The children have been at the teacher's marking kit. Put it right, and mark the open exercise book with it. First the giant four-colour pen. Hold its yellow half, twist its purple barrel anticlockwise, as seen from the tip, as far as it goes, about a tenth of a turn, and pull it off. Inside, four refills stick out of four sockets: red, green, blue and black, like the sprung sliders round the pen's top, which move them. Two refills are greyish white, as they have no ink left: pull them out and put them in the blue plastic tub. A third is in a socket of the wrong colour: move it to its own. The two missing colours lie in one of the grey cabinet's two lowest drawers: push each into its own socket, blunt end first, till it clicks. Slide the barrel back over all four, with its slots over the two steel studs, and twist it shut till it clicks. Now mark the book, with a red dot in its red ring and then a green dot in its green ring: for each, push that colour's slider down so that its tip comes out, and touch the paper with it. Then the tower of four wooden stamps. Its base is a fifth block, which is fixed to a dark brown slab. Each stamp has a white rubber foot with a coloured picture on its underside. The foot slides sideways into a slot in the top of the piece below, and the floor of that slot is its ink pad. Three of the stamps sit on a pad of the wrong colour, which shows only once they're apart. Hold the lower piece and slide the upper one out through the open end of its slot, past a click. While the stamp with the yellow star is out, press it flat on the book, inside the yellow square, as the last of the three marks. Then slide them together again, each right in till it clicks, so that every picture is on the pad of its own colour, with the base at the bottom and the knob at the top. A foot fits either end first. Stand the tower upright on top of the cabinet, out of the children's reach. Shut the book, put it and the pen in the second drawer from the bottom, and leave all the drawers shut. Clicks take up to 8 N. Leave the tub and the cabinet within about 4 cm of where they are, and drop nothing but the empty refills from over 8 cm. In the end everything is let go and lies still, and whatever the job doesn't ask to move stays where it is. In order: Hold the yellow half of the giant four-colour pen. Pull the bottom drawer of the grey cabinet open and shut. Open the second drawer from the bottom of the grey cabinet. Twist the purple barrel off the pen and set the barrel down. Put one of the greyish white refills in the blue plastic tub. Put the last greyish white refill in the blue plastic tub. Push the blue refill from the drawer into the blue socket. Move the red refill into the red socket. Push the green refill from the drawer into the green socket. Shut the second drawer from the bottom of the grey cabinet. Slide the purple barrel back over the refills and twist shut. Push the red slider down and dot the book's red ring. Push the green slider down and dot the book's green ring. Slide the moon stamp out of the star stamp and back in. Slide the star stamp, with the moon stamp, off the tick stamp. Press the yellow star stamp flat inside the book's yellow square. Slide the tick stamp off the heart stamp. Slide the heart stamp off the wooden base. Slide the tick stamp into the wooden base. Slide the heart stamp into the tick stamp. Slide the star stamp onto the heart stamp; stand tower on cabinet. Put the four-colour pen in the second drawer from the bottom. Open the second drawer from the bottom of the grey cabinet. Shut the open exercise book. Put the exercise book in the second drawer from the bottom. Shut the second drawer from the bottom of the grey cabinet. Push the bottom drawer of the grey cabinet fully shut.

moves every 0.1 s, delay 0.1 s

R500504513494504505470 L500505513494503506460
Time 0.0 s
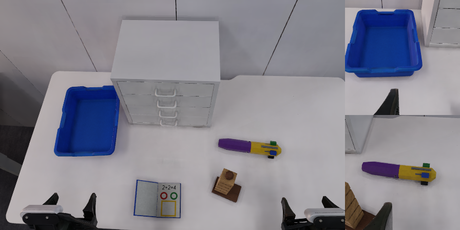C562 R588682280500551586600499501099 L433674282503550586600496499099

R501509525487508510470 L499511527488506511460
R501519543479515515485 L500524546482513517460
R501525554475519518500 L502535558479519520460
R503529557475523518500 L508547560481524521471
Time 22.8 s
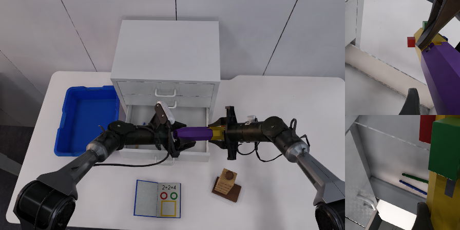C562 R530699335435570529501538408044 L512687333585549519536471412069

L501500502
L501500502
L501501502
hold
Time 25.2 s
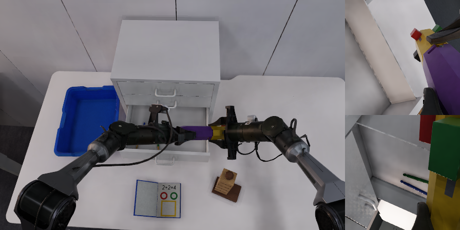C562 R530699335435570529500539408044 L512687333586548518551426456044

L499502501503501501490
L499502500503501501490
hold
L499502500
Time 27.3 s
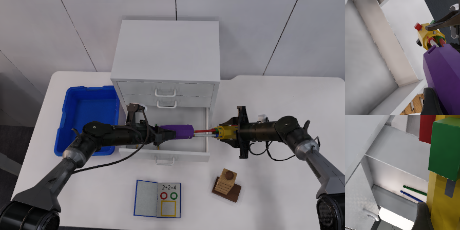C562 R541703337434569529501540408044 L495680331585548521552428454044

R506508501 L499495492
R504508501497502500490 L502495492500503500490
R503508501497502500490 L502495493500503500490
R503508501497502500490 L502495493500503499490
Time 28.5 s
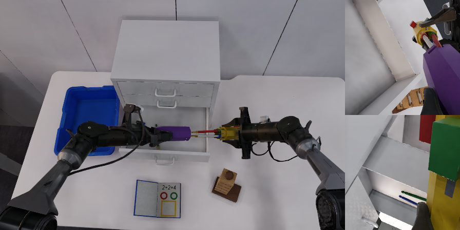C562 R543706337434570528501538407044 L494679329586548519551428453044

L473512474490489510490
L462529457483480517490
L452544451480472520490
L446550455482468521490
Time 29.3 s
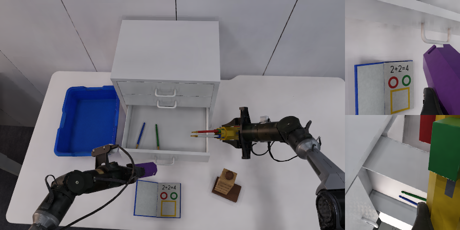C562 R543706337434570528501538407044 L465701303547583530585449509044

L442564502476480528490
L442565505473481528490
L446560505475483525490
L451552506480485522490
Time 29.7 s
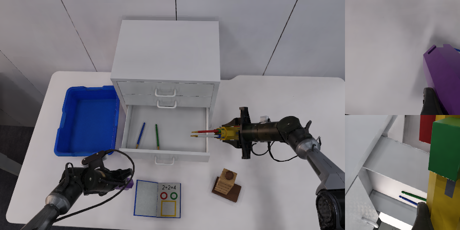C562 R543706337434570528501538407044 L449719301517598510592481534044

L469537507489490514490
L484527507497495507490
L495520508501498502490
L498519507
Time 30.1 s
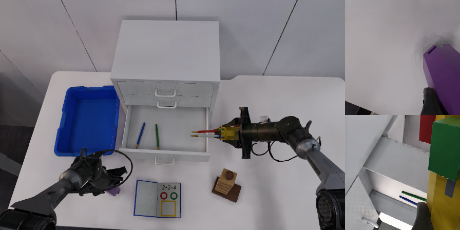C562 R543706337434570528501538408044 L439731302501600496589501545044

L498515502
L498510500
L498507499
L498506499
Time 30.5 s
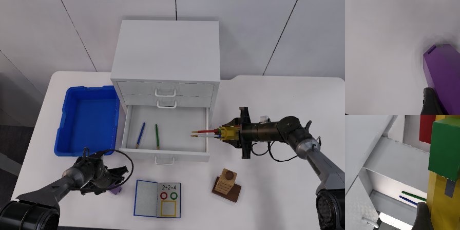C562 R543706337434570528501538408044 L439733303501600497589501545044

L498506499
L498505499
L499504500
L499502500
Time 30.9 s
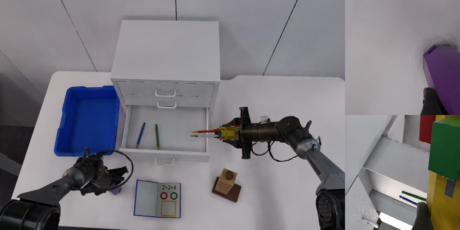C562 R543706337434570528501538408044 L439734303501600497589501546044

hold
hold
hold
L500501500500500500525
L500501500500500500525
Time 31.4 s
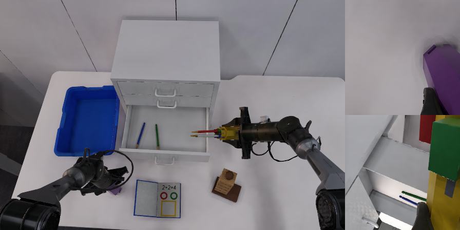C562 R543706337434570528501538408044 L439734303501600497589501546047

L500501500500500500520
hold
L500490499
L500481499
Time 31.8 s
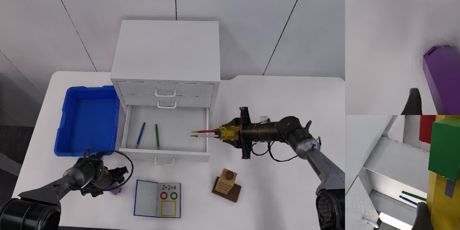C562 R543706337434570528501538408044 L439735303501600498589500546067

L500465500
L500453501
R491492496507494500490 L511446501504503495500
R481483491513489501490 L522445500508506490500
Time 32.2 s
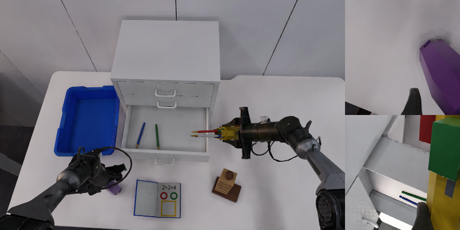C562 R543706337434570528501538408044 L439725303501600499589500545067

R469470484523481502490 L538443498515511482500
R458458477531474503490 L552441497520514476500
R454455475535471505490 L558441498524515472500
R455456474536470506490 L559441500526515470500
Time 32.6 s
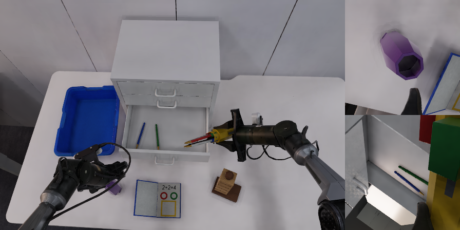C562 R533698333427562530517558421044 L450707303521597515591476535067

R454460479535469508490 L556447502524514470500
R451463482534468509490 L554453505522512470500
R446463484535468510490 L553454505521513470500
R442464487535468511490 L551451505520515471500
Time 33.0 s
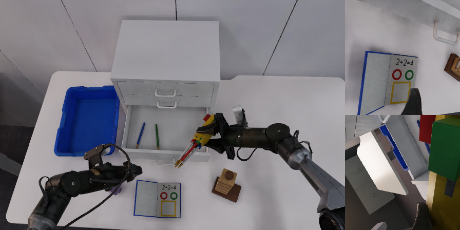C562 R519688328414546524532584456044 L467693303554579530580441512067

R439463484536469512490 L547443505523516471500
R439462481536470514490 L543436505526515471500
R458472483525479510490 L529454502519511479500
R478481488514488507490 L516473499510506488500
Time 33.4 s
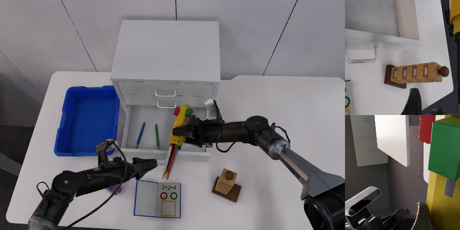C562 R501680326405530509530595499044 L482677306579550537558420484067

R492489493506495504490 L507488496504504495500
R497491495503497503490 L504495496501503498500
R497492495503497502490 L504496496500503498500
R497492495502497502490 L504496496500503498500
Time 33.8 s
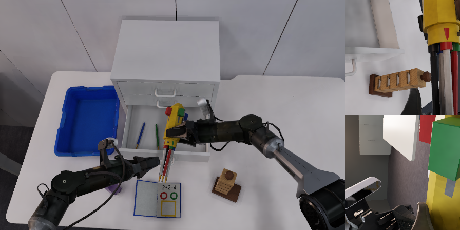C562 R497678325404527507527596507044 L484673306582543537553418479067

R498493495502497502490 L503496497
R498494496502498501490 L502496498
R498496497 L501497499
R499497499 L501498500
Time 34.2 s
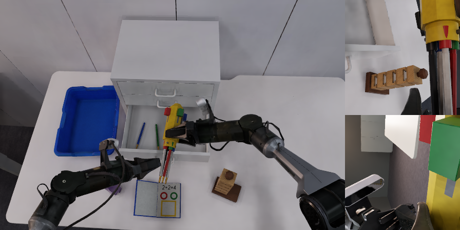C562 R497677324404526505526596509044 L484673305583542536551417478067

R500498500
hold
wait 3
L500500502500500499460
L500501503500500499460
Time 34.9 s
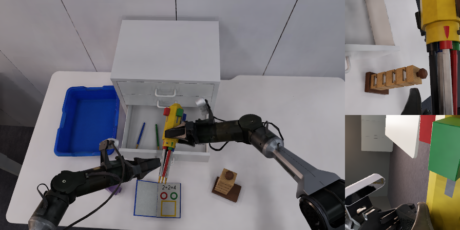C562 R497676324403526505526596509044 L484673305584542536551417478060

L502502501500501499467
L504503500500501500486
L506505499500501500495
L508507499
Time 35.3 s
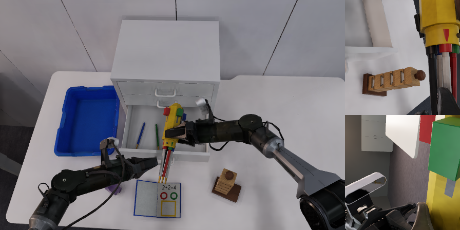C562 R497676324403525505526596510044 L485672306584541535550416477021

L511510500
L512512500
L510513500
L508512500
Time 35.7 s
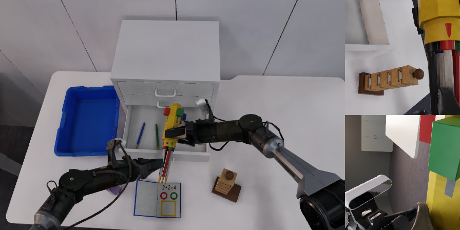C562 R497676324403525505526596510044 L490674306585540534549416477020

L504509500
L501508500
L499507500
L499507499
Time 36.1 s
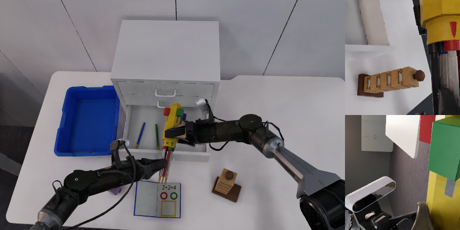C562 R497676324403525505526596510044 L491675306585540535549416477020

L499507499
L499507499
L499505499
L499504499
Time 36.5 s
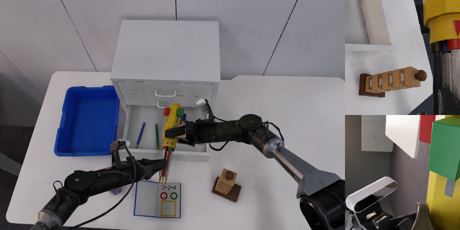C562 R497676324403526505526596510044 L491676306585540535549416477020

L499503499
L499502499
hold
hold
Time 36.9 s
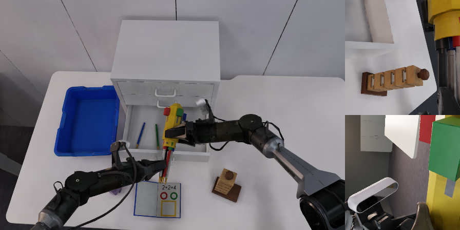C562 R497676324404526505526596510044 L491677306584541535550416478020

hold
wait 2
L500499500500500500480
L500499501500500500480
L501498501500500500493
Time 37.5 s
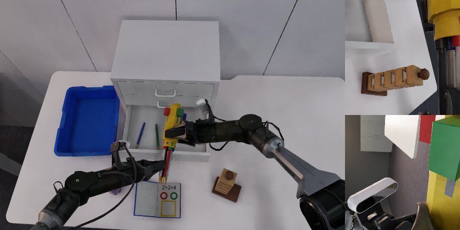C562 R497676324404526505526596510044 L491677306584541535550416478007

L500500501500499500494
L500500501500499500494
L500500501500500500494
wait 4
L499501496
L498502491
L497503483
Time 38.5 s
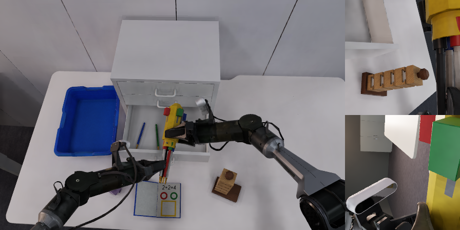C562 R497676324403526504526596510044 L491677305584541535550416477006

L496505476
R501501502 L496507472
R503501506 L496509470
R503502507 L492506474
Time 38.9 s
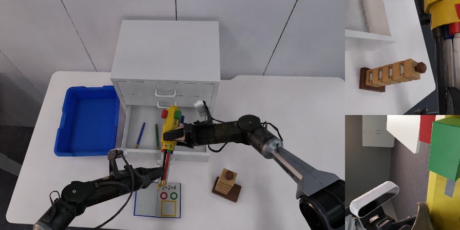C562 R496676323403525503525596510044 L490677299584540536550416478006

R501502502 L488501481
R499502499 L483494488
R498501497 L481492489
R498501497 L478500499501502507494
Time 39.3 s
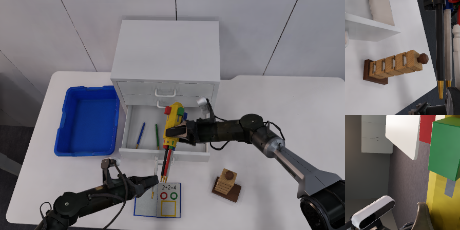C562 R497676325403525506526596509044 L485677295583541537551416479006

R498501497 L475507509503503514494
R498501497 L465519526507504526494
R499501498 L458533538508506534494
L450539544509509538494
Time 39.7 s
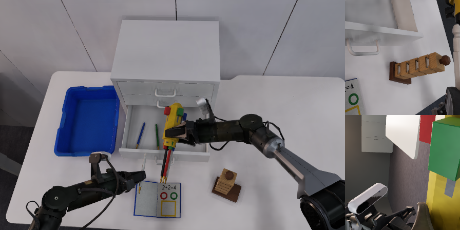C562 R497676324403525505526596510044 L475680301575554539565428476006

L446540546508511539494
L443537547507514537494
L440536550507514535494
L441535551505515532494
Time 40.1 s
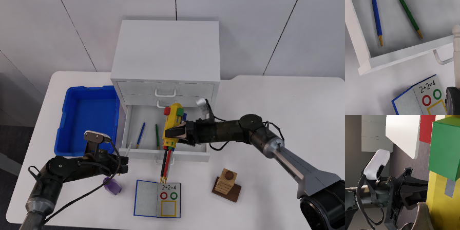C562 R497676324403525505526596510044 L458693316551579534585462463006

L442533552505514530494
L442532554505513527494
L442532554504511526494
L443532555504510525494
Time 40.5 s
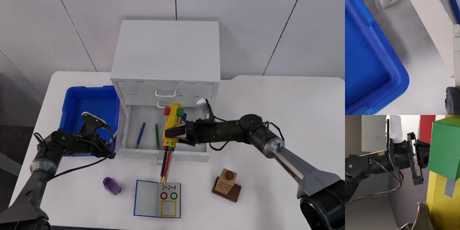C562 R497676324403525505526596510044 L438707336526591531585494447006

L443532555504508524494
L444532554505508523494
L444533554505507522494
L462521536504505515494
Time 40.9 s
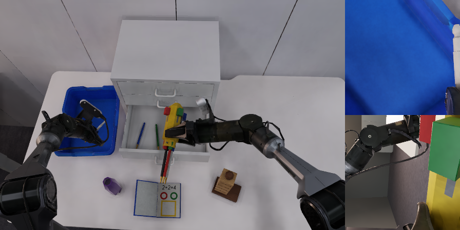C562 R497676324403525505526596510044 L423718352507594532580514441006

L480508519503503508494
L493499507502502503494
L498496505
L499496504
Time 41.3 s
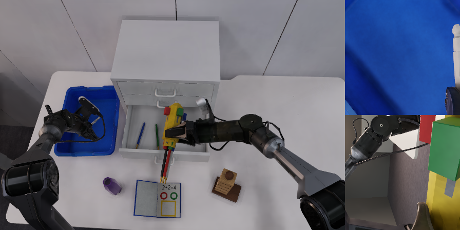C562 R497676324403525505526596510044 L416723358500594534576522439006

L499497503
L499497502
L499498502
L500498502
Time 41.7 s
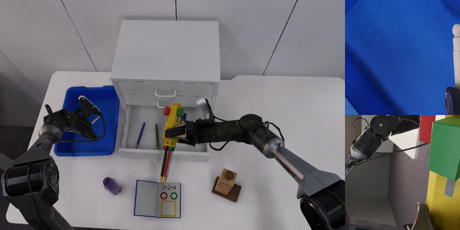C562 R497676324403525505526596510044 L416722358499594534576523439006

hold
hold
hold
hold
L500500500500500500514
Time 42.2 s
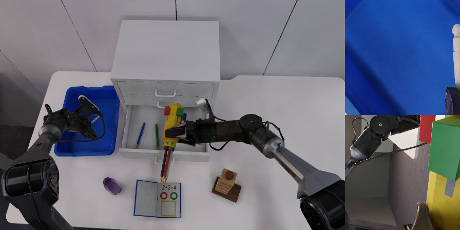C562 R497676324403525505526596510044 L416722358499594535576523439006

L500500500500500500514
L500500500500500500510
hold
hold
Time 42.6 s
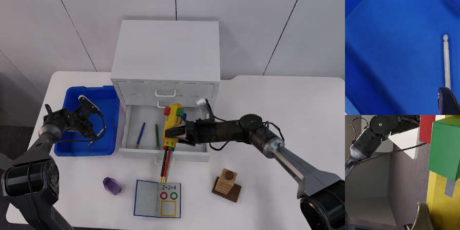C562 R497676324403525505526596510044 L416722358499594535576523439019

hold
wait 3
R503503500495503497490 L505491494500506504500
R507506500490507493490 L510482488500512507500
R515508502481516489490 L520468475499522514500
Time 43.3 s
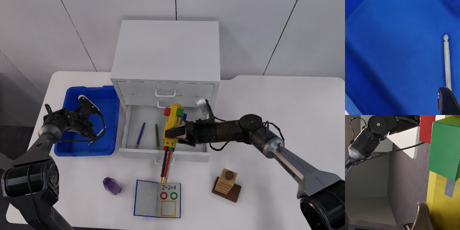C562 R497677324404527505527596507044 L416720359498593536574526437019

R522508506476524486490 L528461462497530519500
R526506512473531488490 L534460452496534523500
R528504517473534490490 L535461449496534525500
R526502523473535495490 L540467447499533525500
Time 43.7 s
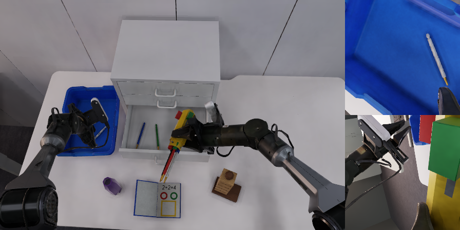C562 R505679324413545520538587469044 L428704347490591541536542416019

R523500527473536498490 L544471446502532524500
R516502531472534501490 L550480447507530519500
R511502534472532503490 L554485449510529515500
R502508535472529503490 L559493453513528509500
